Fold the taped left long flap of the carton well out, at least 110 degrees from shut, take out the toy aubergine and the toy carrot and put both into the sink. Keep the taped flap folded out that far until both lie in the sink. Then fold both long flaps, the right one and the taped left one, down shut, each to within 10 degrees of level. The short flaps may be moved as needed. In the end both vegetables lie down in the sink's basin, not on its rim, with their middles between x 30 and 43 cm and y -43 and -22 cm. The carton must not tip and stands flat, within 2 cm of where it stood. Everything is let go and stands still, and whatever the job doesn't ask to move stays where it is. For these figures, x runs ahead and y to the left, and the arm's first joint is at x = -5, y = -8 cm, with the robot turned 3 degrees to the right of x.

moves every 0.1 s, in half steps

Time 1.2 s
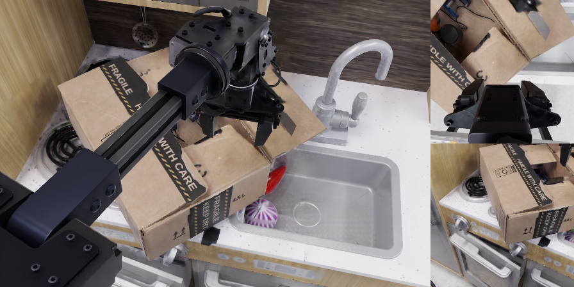C553 R506608336497600508402495518053

R486506513502500515500
R475514528506500531500
R470520533505502539500
R473524536503502538500
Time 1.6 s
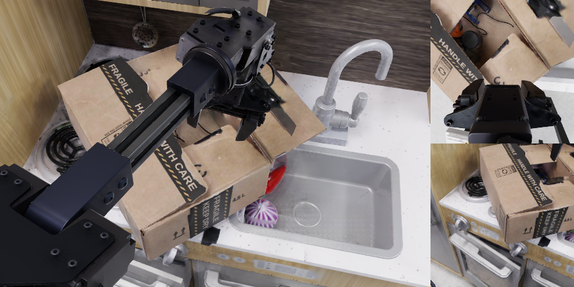C553 R500610341478597512405476519053

R473524536503500538500
R471524535503500538500
R474524534503502538500
R474524534503502538500
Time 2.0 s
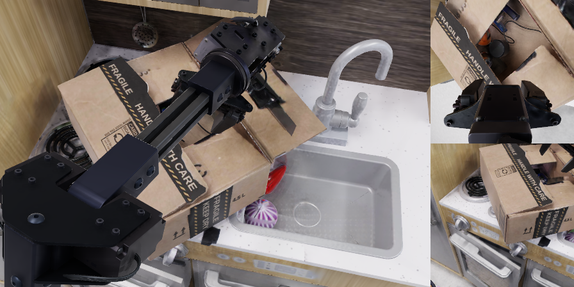C553 R493613348454587516414451518053

R474524534505502539500
R472524533505502539500
R472524533503500538500
R472524533503500538500
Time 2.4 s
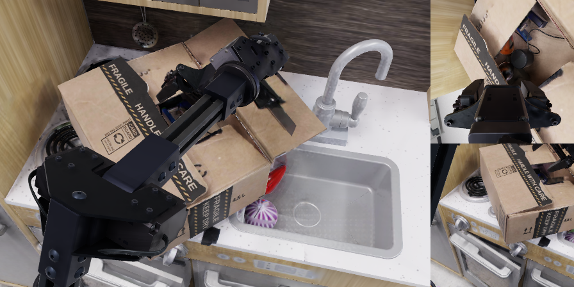C553 R487616354433571520431430517053

R472526532504500537500
R471528529505500535500
R464538523503500520500
R455548518500496508500
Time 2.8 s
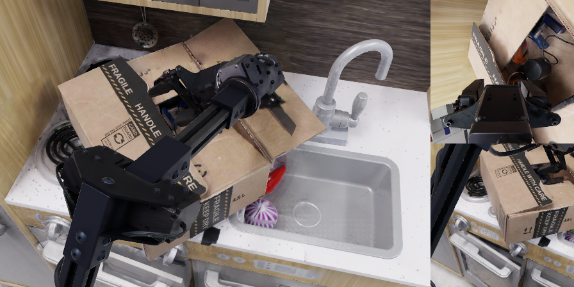C553 R483620358422558523444419517053

R446534520
R443522519
R461488512
R483458508
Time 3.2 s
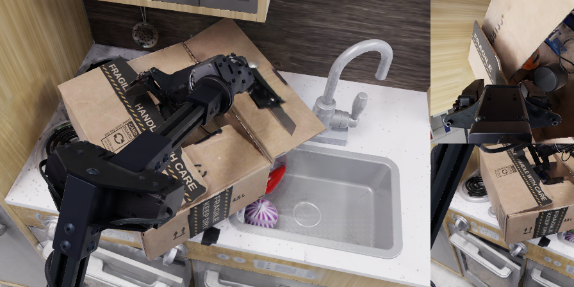C553 R474623361421558521445418516053

R493436502
R491420495
R479414486504500499500
R467414478504502499500
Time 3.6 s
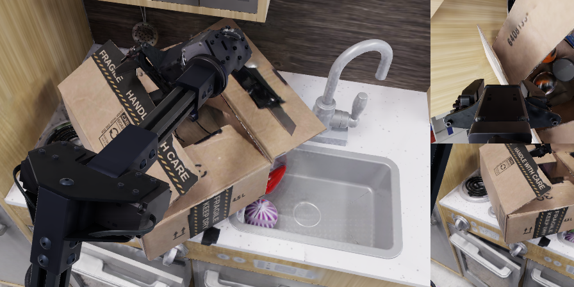C553 R472609360422558523445419517053

R459428467504508499500
R457446462504512501500
R456454464504518501500
R454458466504520499500
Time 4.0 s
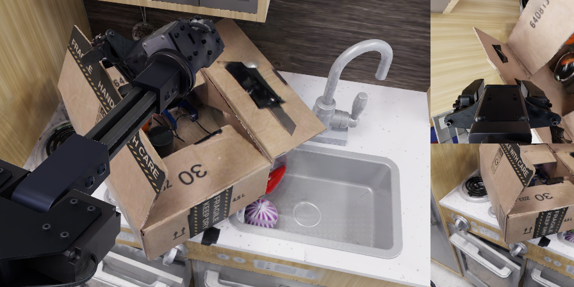C553 R464600352424558530447418523053

R445466465504520499500
R440472468504522499500
R442484471504520499500
R449492475504514501500
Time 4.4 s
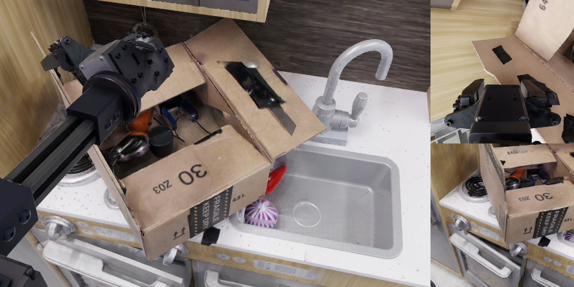C553 R455597347430558541450419529053

R458496480502512501500
R474496488502506501500
R479498492502504501500
R481504494502508501500
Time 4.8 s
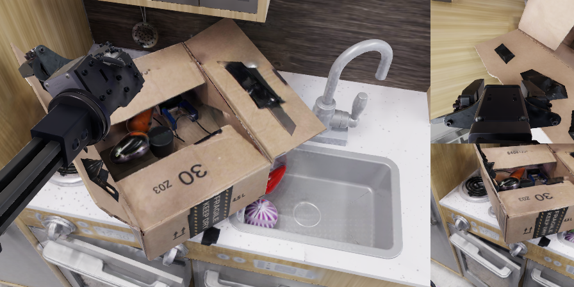C553 R449597343433558546452418532053

R481506494501508502500
R481504494501506502500
R485504496
R485504494502504501500
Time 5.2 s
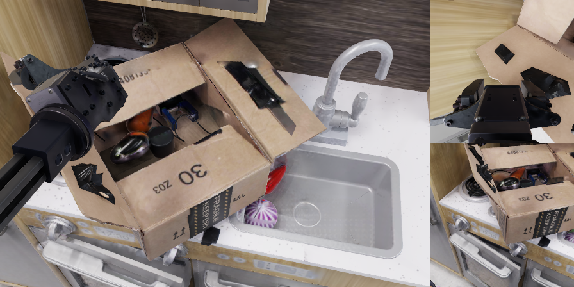C553 R446598341434557549454418534053

R487504496502506501500
R488502497
R492500500
R497498503
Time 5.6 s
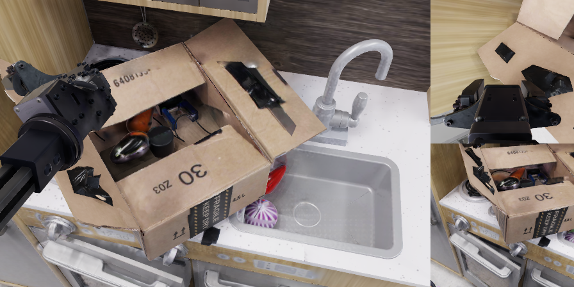C553 R445599340435557550454418534053

R499498504
R501500504
R501500504
R501500504
hold
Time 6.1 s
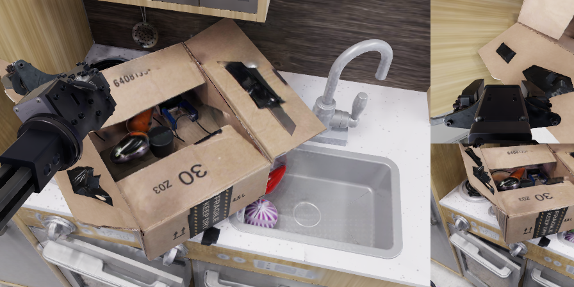C553 R445598341435557551455418534053

hold
R522510517500504500500
R543520531500508500500
R555530539498510499500
R569534543498512499500
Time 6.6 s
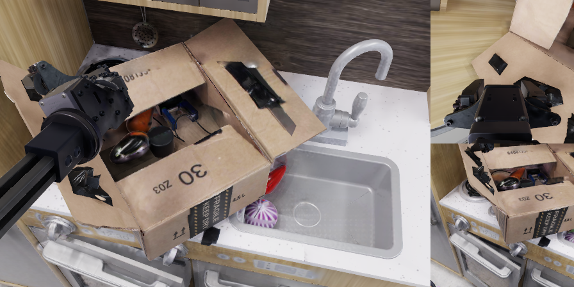C553 R450603345437557552457418538053

R571532541500512500500
R573534542500512500500
R569530541500512500500
R567534540498512499500
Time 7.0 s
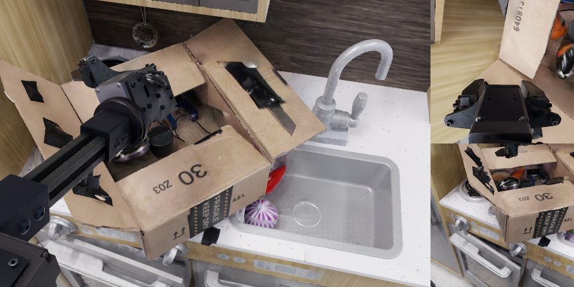C553 R461608353441557556460418541053

R567534540498510499500
R566534538500510500500
R560542536499510502500
R556548535499510502500
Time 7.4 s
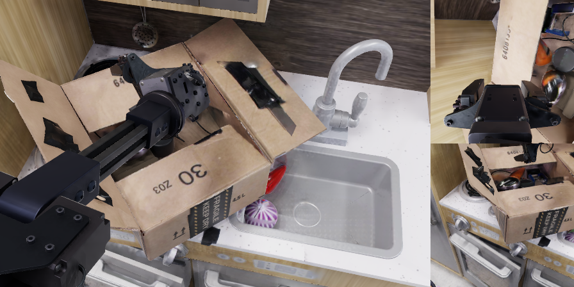C553 R471614361443557560463418543053

R542560533
R530568532
R514572531
R506570531
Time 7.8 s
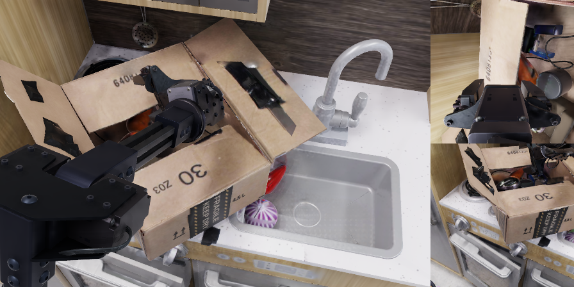C553 R475626367445557562464418544053

R488546536
R474524538
R476482524
R487452509
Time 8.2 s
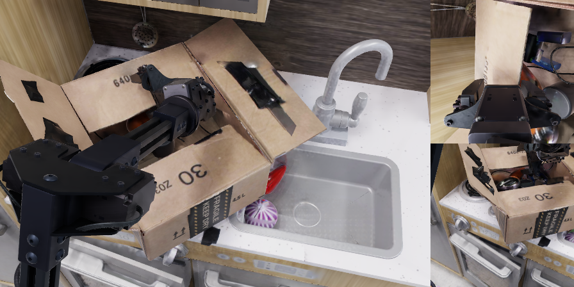C553 R472629373445557562465418545053

R492430500
R490416497
R471406500503494497500
R453408503503494497500
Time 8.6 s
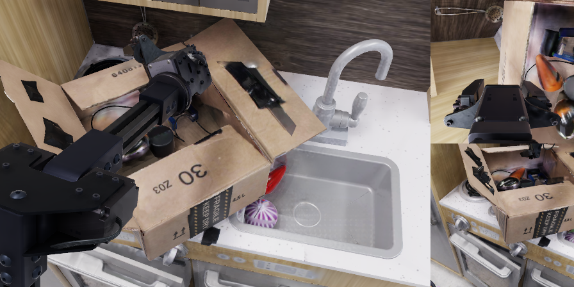C553 R470614373447556563467418546053

R438422511503492497500
R434436518503492497500
R436452527501494496500
R442462529501494496500
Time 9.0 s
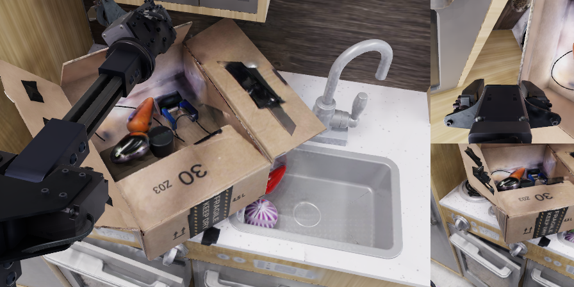C553 R460602378446556563466417544053

R461478520501494496500
R500460485501494496500
R536442456
R533460466
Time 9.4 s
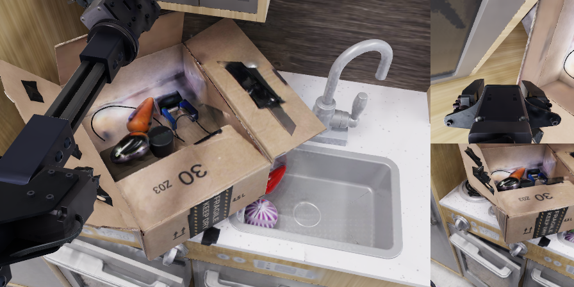C553 R457594376443555561464416542053

R530472484
R516498494
R507504496
R507504496
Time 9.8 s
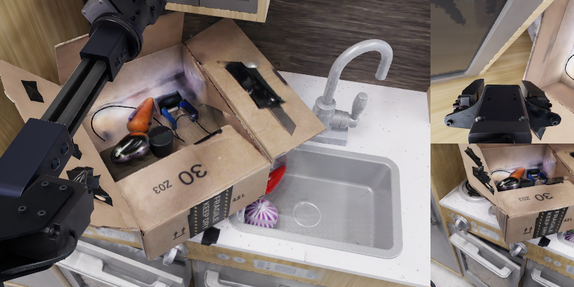C553 R459590375445554563464416540053

R507506496
R507504498
R505502497
R504500499
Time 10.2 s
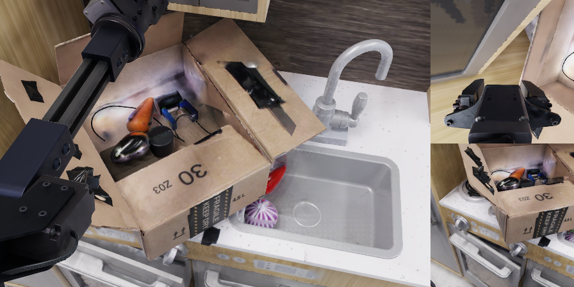C553 R460591374445555563463416541053

hold
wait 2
R499506498496500499500
R498520493491500495500
R493538488482500489500
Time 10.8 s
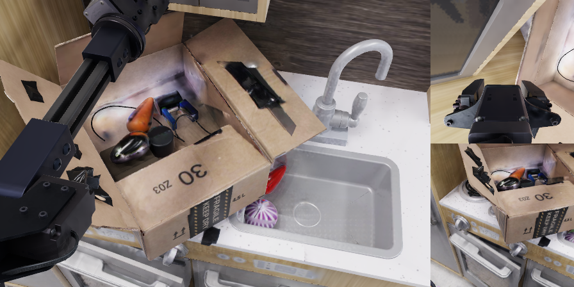C553 R461593374448559561461419545053

R489552482476500483500
R489568474469498477500
R482576468466496474500
R482578461465496469500
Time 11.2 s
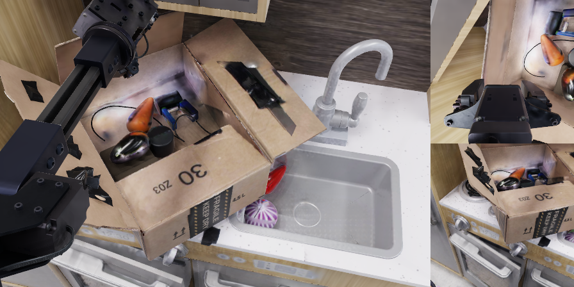C553 R462606368462579547450439561053

R488578457464496465500
R491572458467496463500
R495562459469496462500
R499556460474496461500
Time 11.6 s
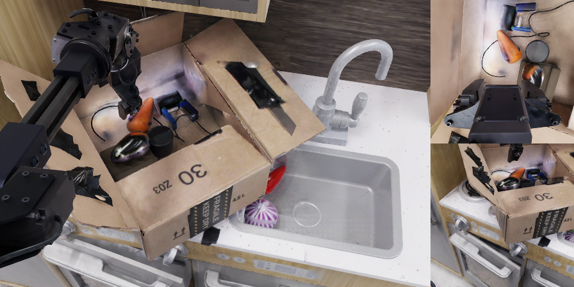C553 R464620360486595528438470573053

R500546465477494464500
R500534471482494468500
R498526477487494471500
R495520482492496479500
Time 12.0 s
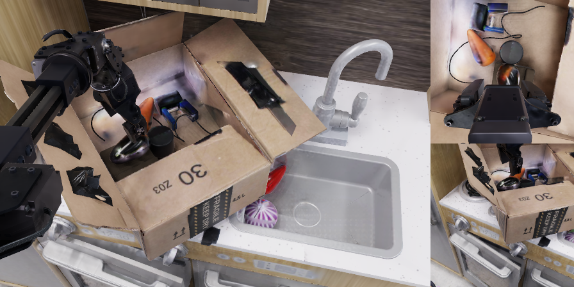C553 R467626355508598516434493575053

R493512490495496488500
R491506495497496495500
R492504498
R490502499
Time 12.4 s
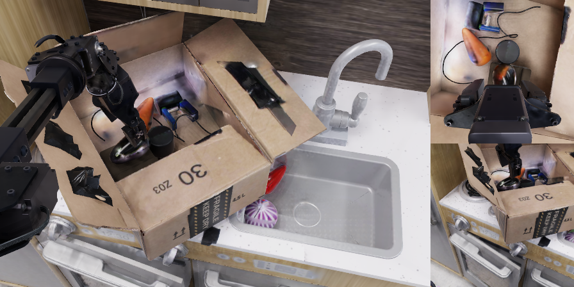C553 R467627354512598515433496574053

R490502499
R490504499
R494502498
hold
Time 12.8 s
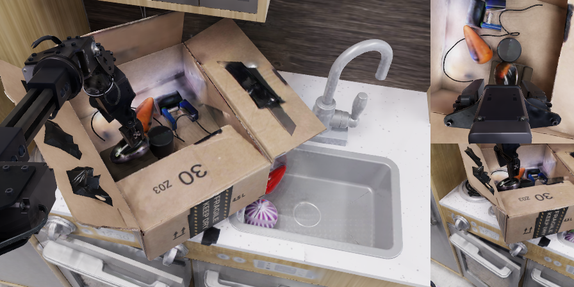C553 R466627354511598515433497574053

hold
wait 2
R503522503
R505536504
R508544502
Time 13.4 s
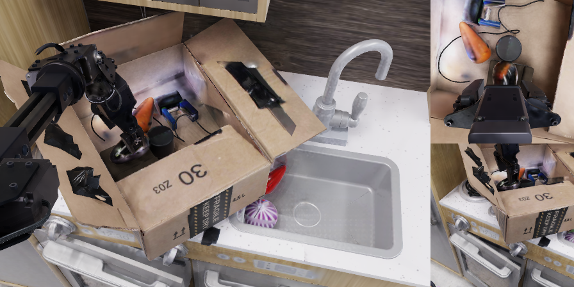C553 R466632354511598513432498573053

R506528502
R506520502
R505518506
R505522504
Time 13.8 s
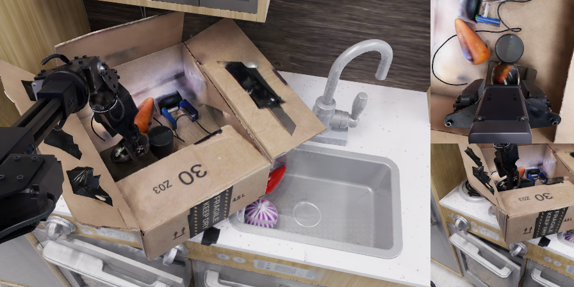C553 R466636354511598513432498573053

R505520504
R504518501
R503516503
R503516503
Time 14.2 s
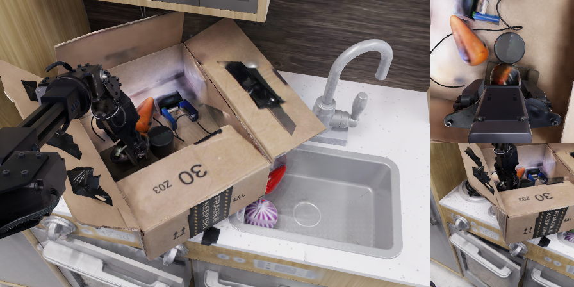C553 R466639354512599513432498573053

R503514503
R503508503501500502460
R505504504501500502460
R505500504504500501460
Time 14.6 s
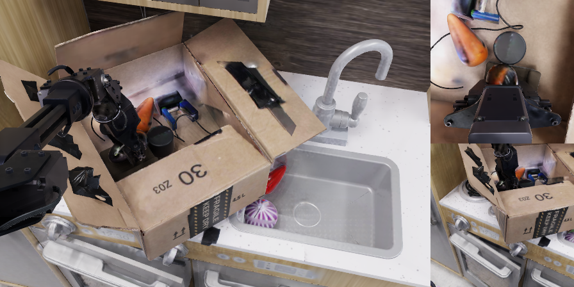C553 R466641353512599512432499573040

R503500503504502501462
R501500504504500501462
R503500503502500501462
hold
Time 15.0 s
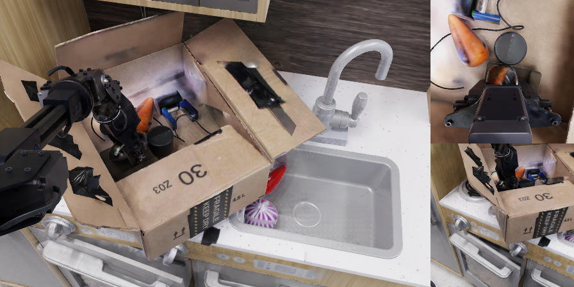C553 R466641354511598513432498573040

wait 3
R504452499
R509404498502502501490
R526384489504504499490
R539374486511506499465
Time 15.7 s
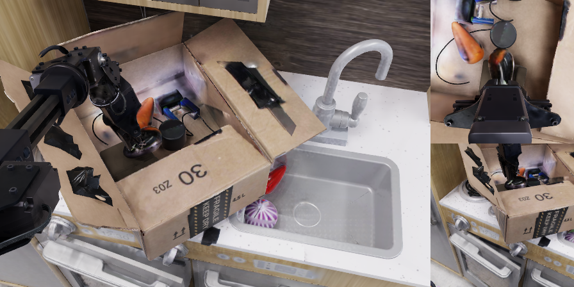C553 R469628351513598512433500574009

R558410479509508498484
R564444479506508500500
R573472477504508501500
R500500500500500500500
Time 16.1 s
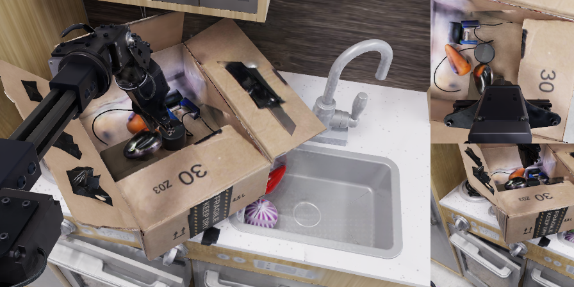C553 R480618348514598516435497576000

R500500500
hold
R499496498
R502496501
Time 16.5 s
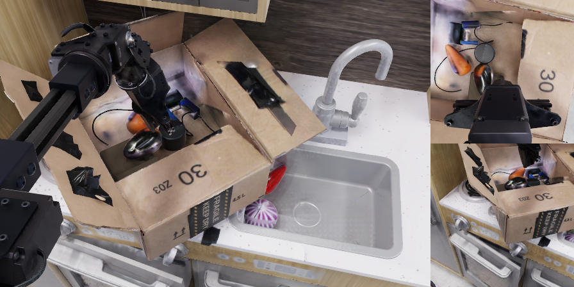C553 R479618349514598516435497576000

hold
hold
R487516509498504501540
R474530517496506501540
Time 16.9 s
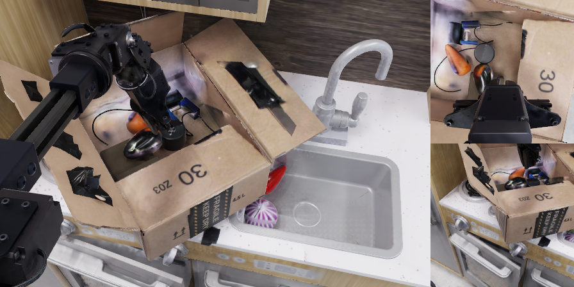C553 R479619349514598515435498576020

R477526516496502501540
R472526517498500501524
R474522517499502502511
R476520518500502500500
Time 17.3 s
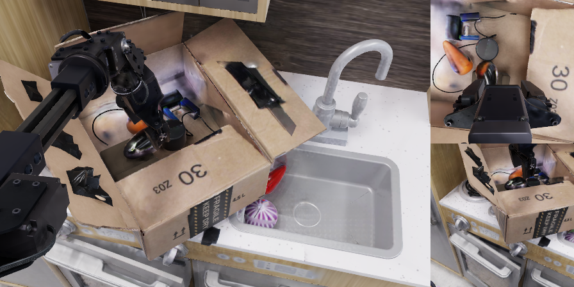C553 R476624350513598512437499578053

R479518517
R479514515500500500500
R482512513
R483512514500502500500
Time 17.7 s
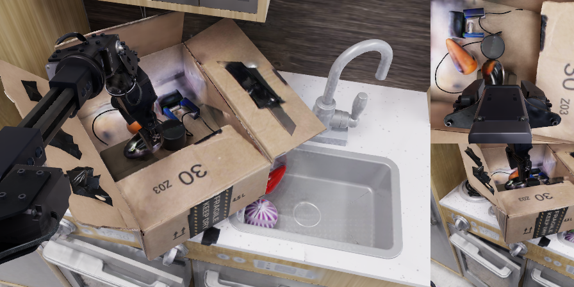C553 R474627352513599511438499579053

R484512512
R484512512
R487506509
R489502509
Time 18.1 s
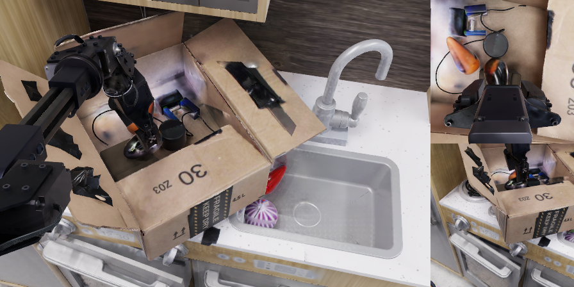C553 R472629353512599510439500579053

R491500508
R494500507
R492500506
R494500507
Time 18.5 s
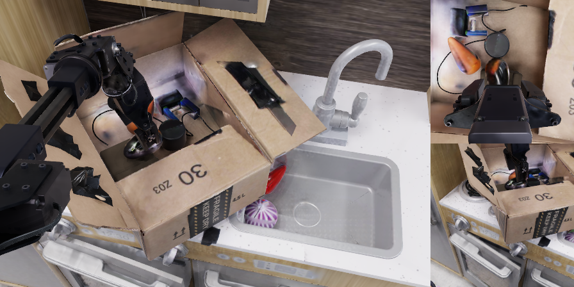C553 R472629353512599510439499579053

R494500505
R497498503
hold
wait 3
R504520501498500501500
